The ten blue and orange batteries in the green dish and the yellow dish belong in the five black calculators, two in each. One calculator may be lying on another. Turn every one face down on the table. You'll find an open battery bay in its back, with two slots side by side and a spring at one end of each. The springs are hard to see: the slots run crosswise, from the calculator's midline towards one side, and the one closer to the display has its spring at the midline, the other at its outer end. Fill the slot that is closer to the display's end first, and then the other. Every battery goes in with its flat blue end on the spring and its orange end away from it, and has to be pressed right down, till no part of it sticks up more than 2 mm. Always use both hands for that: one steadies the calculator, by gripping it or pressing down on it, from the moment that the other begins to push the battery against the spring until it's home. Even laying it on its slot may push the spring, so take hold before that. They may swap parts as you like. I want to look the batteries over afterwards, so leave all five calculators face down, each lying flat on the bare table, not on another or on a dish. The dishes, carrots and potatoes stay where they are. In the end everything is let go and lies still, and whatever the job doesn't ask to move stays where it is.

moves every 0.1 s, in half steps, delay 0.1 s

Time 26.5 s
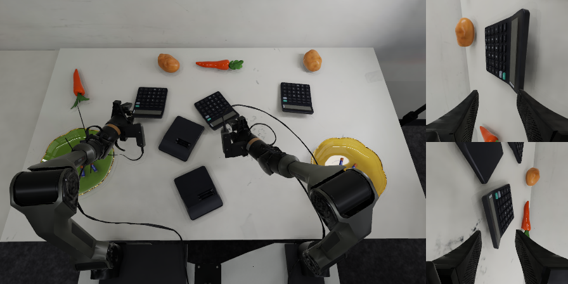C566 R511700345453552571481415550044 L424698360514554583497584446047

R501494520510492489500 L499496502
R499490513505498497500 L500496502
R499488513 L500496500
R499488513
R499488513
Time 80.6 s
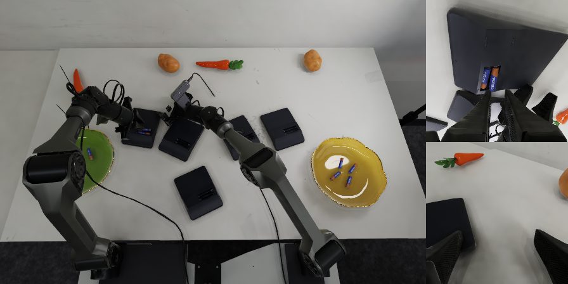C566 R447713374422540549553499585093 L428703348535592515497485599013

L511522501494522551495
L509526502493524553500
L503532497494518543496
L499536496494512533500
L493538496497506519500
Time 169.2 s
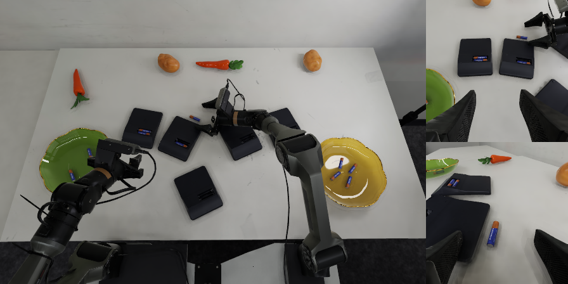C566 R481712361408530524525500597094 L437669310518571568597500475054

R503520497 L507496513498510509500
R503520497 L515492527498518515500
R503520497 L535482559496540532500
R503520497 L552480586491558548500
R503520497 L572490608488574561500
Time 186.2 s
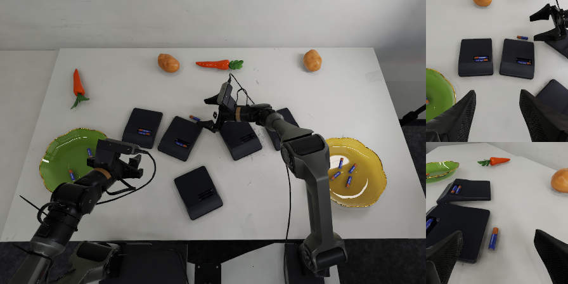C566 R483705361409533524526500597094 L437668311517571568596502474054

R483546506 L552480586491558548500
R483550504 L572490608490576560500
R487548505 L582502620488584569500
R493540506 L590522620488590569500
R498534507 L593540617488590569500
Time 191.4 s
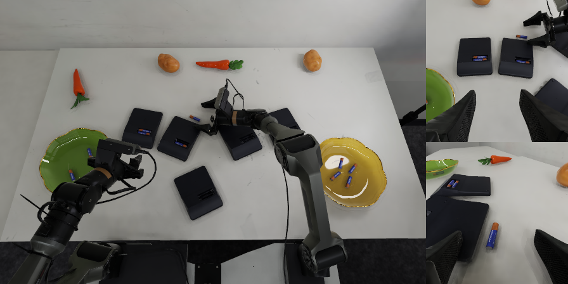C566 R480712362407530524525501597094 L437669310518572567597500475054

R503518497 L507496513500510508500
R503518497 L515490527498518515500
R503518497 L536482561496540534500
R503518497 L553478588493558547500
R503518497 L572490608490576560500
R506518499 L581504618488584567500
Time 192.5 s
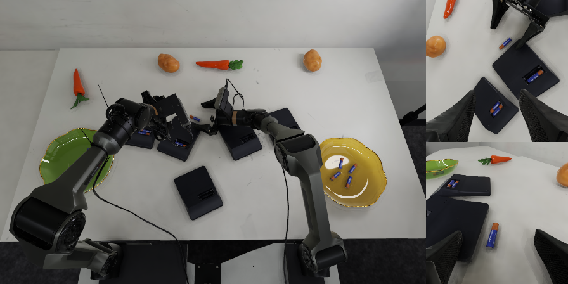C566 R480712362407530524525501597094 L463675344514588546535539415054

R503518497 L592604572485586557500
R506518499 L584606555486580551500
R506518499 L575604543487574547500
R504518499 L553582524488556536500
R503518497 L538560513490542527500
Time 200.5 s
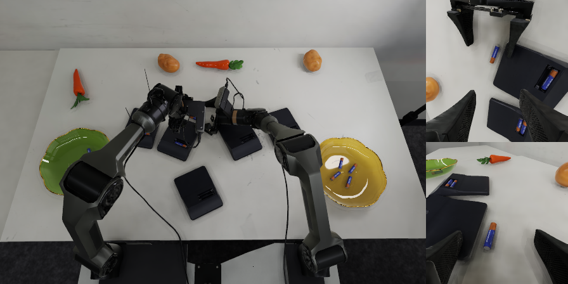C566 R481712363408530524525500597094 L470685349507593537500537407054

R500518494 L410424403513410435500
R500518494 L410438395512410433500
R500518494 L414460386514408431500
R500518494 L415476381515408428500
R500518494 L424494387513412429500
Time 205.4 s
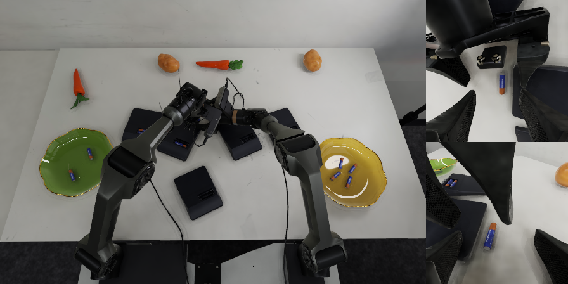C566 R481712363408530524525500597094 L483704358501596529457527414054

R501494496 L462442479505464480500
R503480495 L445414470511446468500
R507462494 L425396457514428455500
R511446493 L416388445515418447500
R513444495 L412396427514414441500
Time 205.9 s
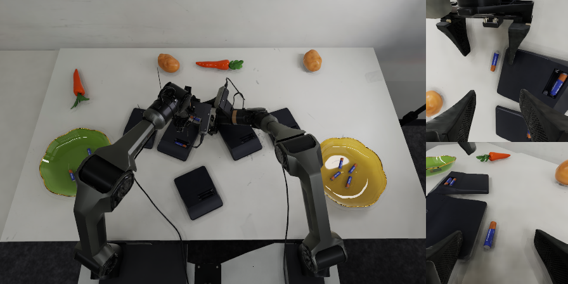C566 R481712362409533524525500597094 L474690351505594535487535407054

R512442499 L409406416514412439500
R509446502 L410424403513410437500
R508454506 L410438395512408433500
R508460506 L414460386513408429500
R508462506 L414476379513408427500
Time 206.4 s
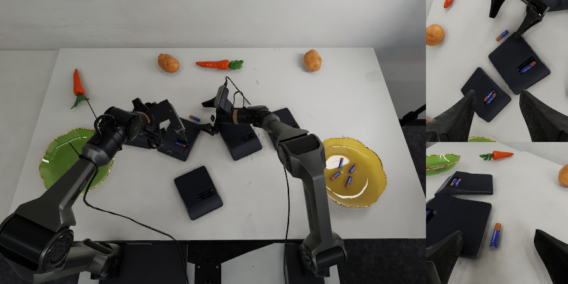C566 R482710360409535522524499597094 L455671333515586549554535423054

R508462506 L424494385513412429500
R508460508500502506500 L432506393514418431500
R506466507 L451512421511436446500
R503476503 L466512447510452458500
R498486499 L482506476506472474500
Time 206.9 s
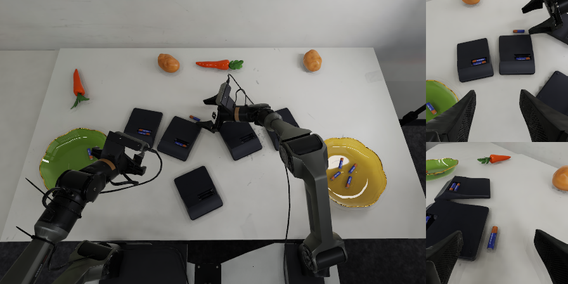C566 R483706362409534524526500597094 L439669312517575564594508466054

R495492497 L492500492506484484500
R498496499 L496498501504492491500
R498498499 L499498502505496495500
L499498502503496495500
L499498502503496495500
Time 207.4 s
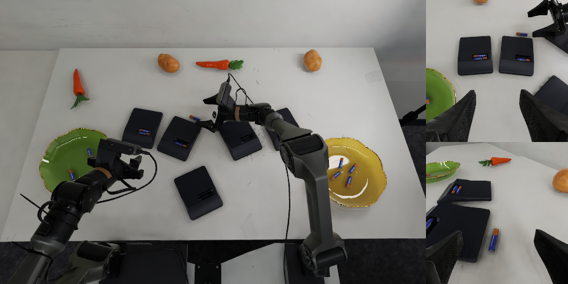C566 R483705361409533523525501597094 L437669309517573566596501473054

hold
hold
hold
hold
hold
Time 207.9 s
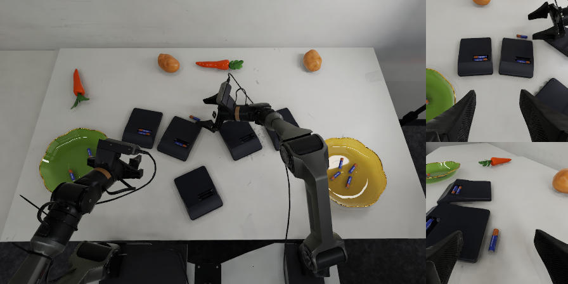C566 R483705362409533523525501597094 L437669310517572567597500475054

R494508501 L508496515500508508500
R490514502 L515492527498518515500
R484530504 L534484562496538534500
R483550504 L551480588494558549500
R484558502 L571490610491576562500
R488554501 L580502620489586571500
R494546501 L588522620489592571500
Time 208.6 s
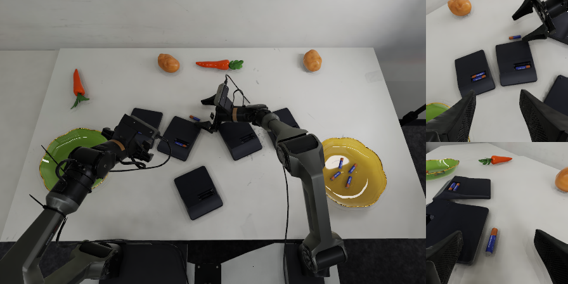C566 R481709362408532523524499597094 L447667325519579559582520447054

R500540500 L589540618489592571500
R502534500 L591562607488590567500
R502530500 L592576596487590565500
R501528498 L591592582486588561500
R501526496 L588604573486588559500
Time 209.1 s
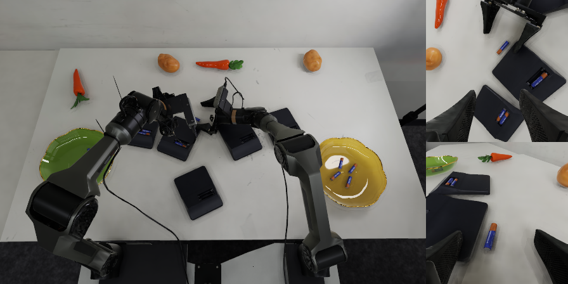C566 R480712363408532523524499597094 L467679348513590543522539411054

R501528496 L580606556487580555500
R501528496 L571604544487574549500
R501528496 L550580527491558537500
R501526496 L535560516493542529500
R501524496 L516530506496524517500
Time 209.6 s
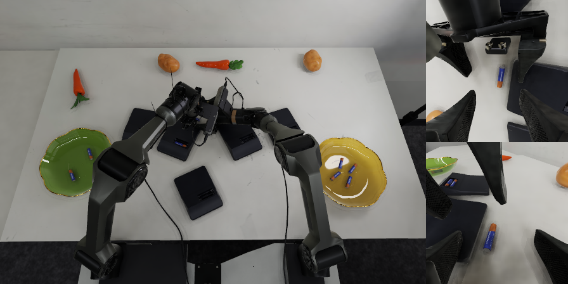C566 R480712363408531524525500597094 L482701357504595531466530411054

R503522497 L506510500497512511500
R503522497 L499502496498506507500
R501520498 L499500496498504507500
R501520498 L499500494498504507500
R503520497 L499500494498504507500
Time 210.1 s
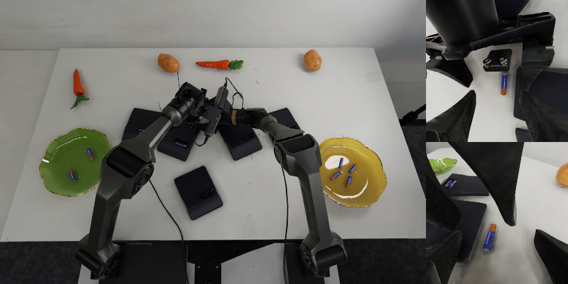C566 R480712363408530524525500597094 L484703358502595531459529413054

R503520497 L499502494
R503520497
R503520497
R503520497
R503520497
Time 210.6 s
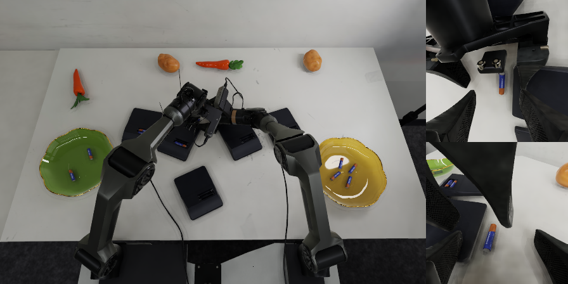C566 R480712363408530524525500597094 L483704358500596530457527414054

R503520497
R503520497 L491486496503492495500
R503520497 L484472492503484489500
R503520497 L462442479505464478500
R503520497 L447416470510448467500
R503520497 L427396456514430455500
R503520497 L418388444514420449500
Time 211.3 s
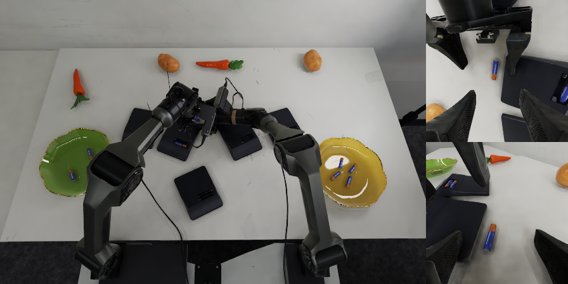C566 R480712363408530524525500597094 L477694353503595532475532409054

R503520497 L412396427515412443500
R503520497 L409406416514410439500
R503520497 L410426403513410435500
R503520497 L410438395512410433500
R503520497 L414460386513408429500
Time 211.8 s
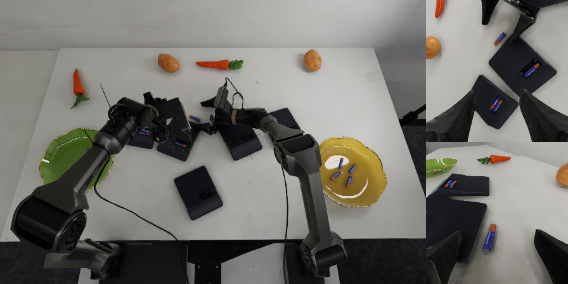C566 R480712363408530524525500597094 L459673338513588546541537417054

R503520497 L414476379514406426500
R503520497 L424494385513412429500
R503520497 L432506393514418431500
R503520497 L451510421511438446500
R503520497 L468512446510452458500
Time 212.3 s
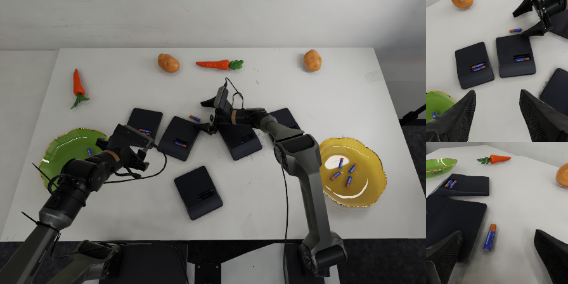C566 R480712363408530524525500597094 L441669314517577562590513459054

R503520497 L483506475506472474500
R503520497 L492500492504484484500
R503520497 L496498501504494493500
R503520497 L499498502505496495500
R503520497 L499500502505496495500
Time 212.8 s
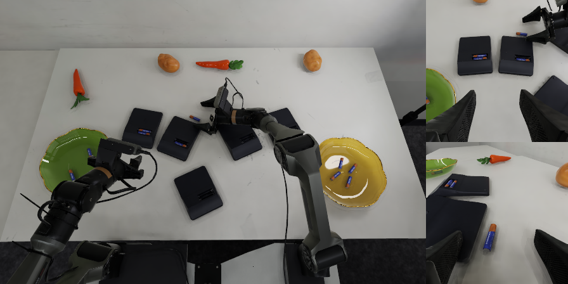C566 R480712363408530524525500597094 L437669309517573566596501473054

R503520497 L499500502503496497500
R503520497
R503520497
R503520497
R503520497
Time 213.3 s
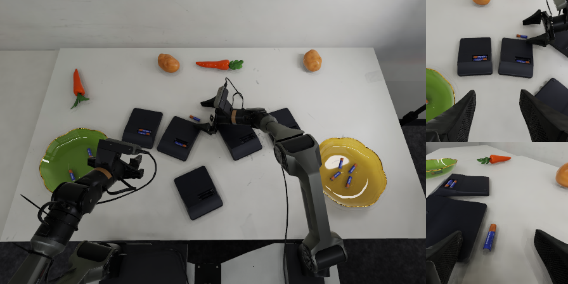C566 R480712363408530524525500597094 L437669310517572567597500475054

R503520497
R503520497
R503520497499500494500 L508496515500510506500
R503520497 L515490527498518515500
R503520497 L536482561496540534500
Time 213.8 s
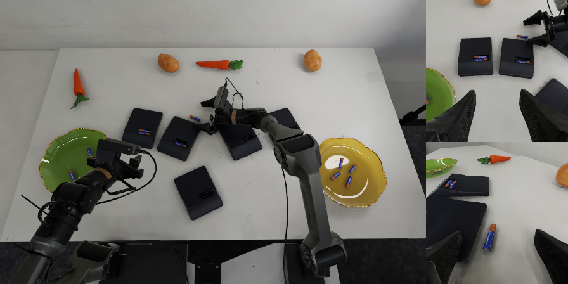C566 R480712363408530524525500597094 L437669310517572568597501474054

R503520497 L553478588493556545500
R503520497 L570490608490574560500
R503520497 L582504620488584567500
R503520497 L590524620486590569500
R503520497 L591540617486590569500
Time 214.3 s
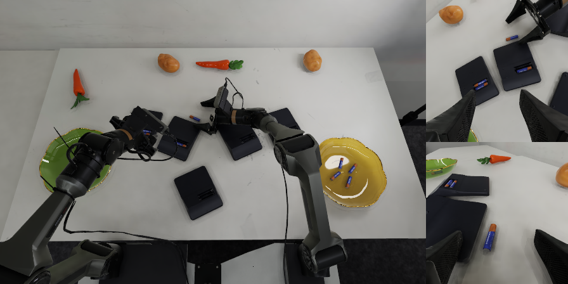C566 R480712363408530524525500597094 L451668330518581556573528437054

R503520497 L594562604487590565500
R503520497 L594576596487590563500
R503520497 L593592584486588559500
R503520497 L593604574485586557500
R503520497 L582606556486580551500
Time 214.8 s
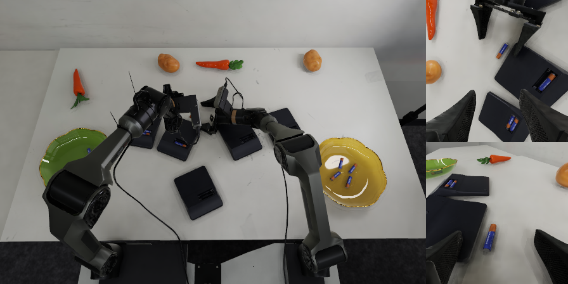C566 R480712363408530524525500597094 L471684351510591540507539408054

R503520497 L572604542487574547500
R503520497 L551582524488556536500
R503520497 L538560513490542527500
R503520497 L519530503494524516500
R503520497 L508512498496512507500
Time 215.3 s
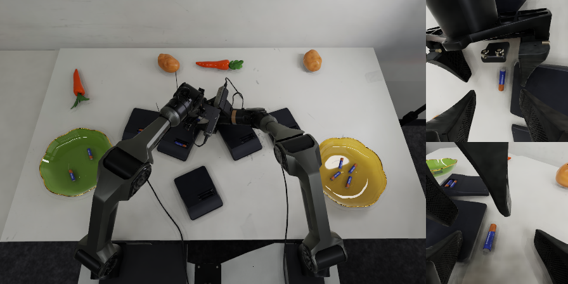C566 R480712363408530524525500597094 L482703358501595531461529413054

R503520497 L503502495497506505500
R503520497 L501500496
R503520497 L501500496
R503520497 L502502493
R503520497 L502502493
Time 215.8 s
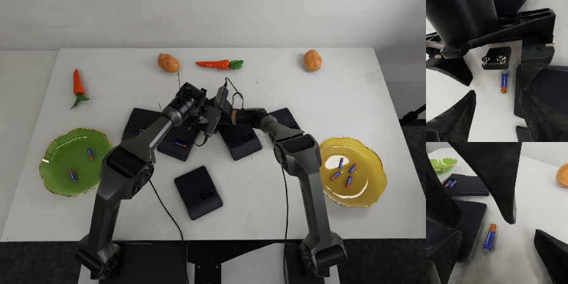C566 R480712363408530524525500597094 L483703359501595531458529414055

R503520497 L501502496
R503520497
R503520497
R503520497
R501516498 L491486496500492494500
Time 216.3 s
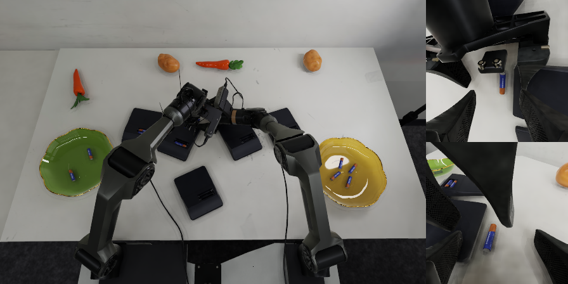C566 R480712363408530524525500597094 L483704358500595530457527414055

R501512498 L484472492501484489500
R503496497 L461442477505464478500
R503480497 L444418467508446467500
R509464496 L426398453512428456500
R513448495 L418388444514418449500
R514442497 L412396427515414443500
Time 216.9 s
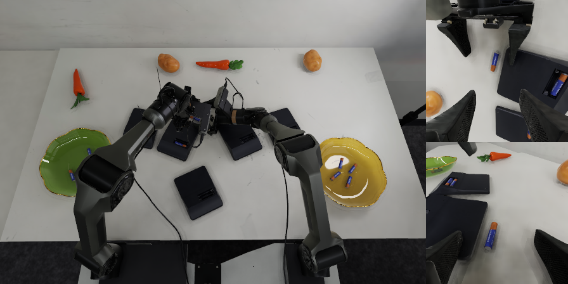C566 R481712362408533523525501597094 L474690351505594534487535407055

R511440501 L411406415514412439500
R510450506 L410424403513410435500
R508458508 L410438395514408433500
R508464508 L414460386513408429500
R506466507 L416476381514408426500
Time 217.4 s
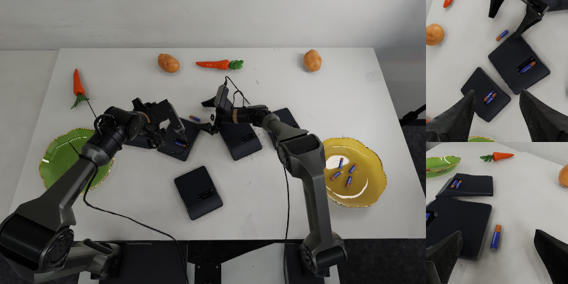C566 R481709361409535522523501597094 L454671333514586549554535423055

R506464507 L426494387513414429500
R506464507 L434506393514418431500
R506470507 L451510421511436446500
R503482505 L466510445510452458500
R500492502 L482504476506472474500
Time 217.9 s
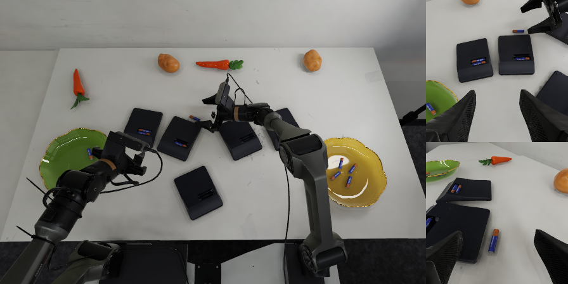C566 R482705362409534523525500597094 L439669312517575564594508466055

L492500492504484484500
L498498500504492491500
L499498502504494493500
L499500502505496495500
L499500502505496495500
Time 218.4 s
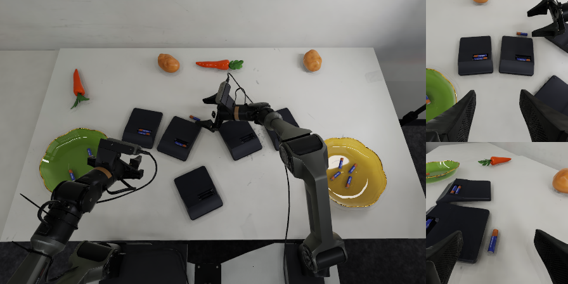C566 R482705362409534523525501597094 L437669309517573566596502473055

hold
hold
hold
hold
hold
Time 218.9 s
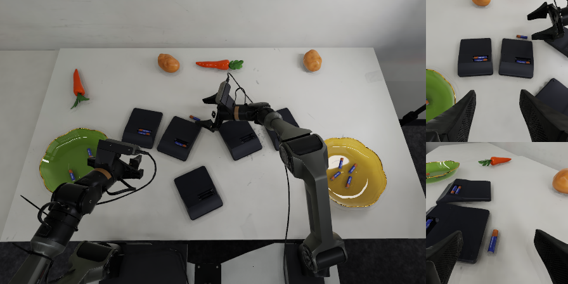C566 R482705362409534523525501597094 L437669310517571568597500475055

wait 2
R496508499 L508496515498508509500
R494516500 L515492527496518516500
R488530501 L534482562494538534500
R482546502 L552480586492558549500
R484554502 L570490608491576562500
R485554498 L578504621489586571500
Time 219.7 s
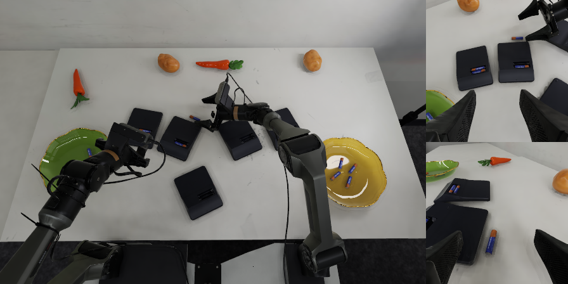C566 R481707363408533523524500597094 L443667320519576562589514457055

R493546498 L586524621489592573500
R498540499 L589540618489592571500
R500534500 L590562605488592567500
R500530500 L593576598487590565500
R500526500 L591592584486590561500
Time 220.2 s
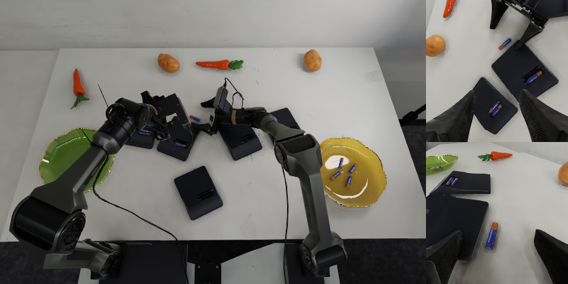C566 R480712362408533523524500597094 L463675344515588546536538415055

R500526498 L591604574488588559500
R499526496 L580606556487582555500
R499526496 L571604544488576550500
R499526496 L550580527491558539500
R501524496 L534558514493542529500
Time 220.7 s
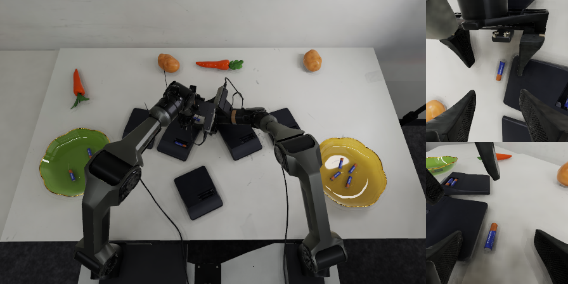C566 R480712362408532523525500597094 L480698357505594532473532409055

R501522498 L516530504494524518500
R501522498 L506510500497514511500
R501520498 L499502496498508507500
R503518497 L499500496500504506500
R503518497 L499500496498504507500
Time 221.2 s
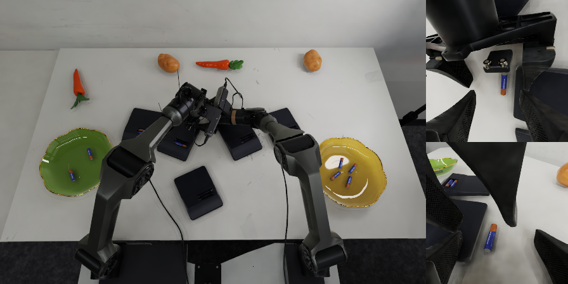C566 R480712363408531524525500597094 L483704358502595531459529413055

R501516496 L499500494498504507500
R503518495 L499500494497504505500
R501516496 L499502496
R501516496
R503518495
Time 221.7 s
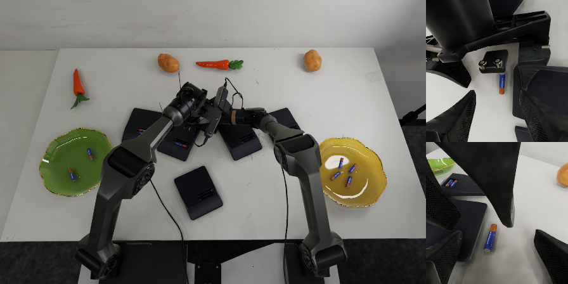C566 R480712363408531524525500597094 L483704358500596530457527414055

R503516495
R501516496
R501516496
R503516495 L493486496503492495500
R503516495 L484472492504484491500
R501518496 L462442479505464478500
R501518496 L445414470510448467500
R503516495 L425396457514430455500
